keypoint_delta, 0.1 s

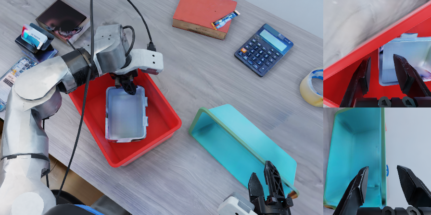R 191 548 78, 6 35 94, 32 -89 32, 45. L -76 641 305, 13 99 -11, 6 -12 -99, 34. Camera 696, 0 93 36, 100 0 0

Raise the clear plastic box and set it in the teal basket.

R500500500501496501499504498 L502508499502500496501500505
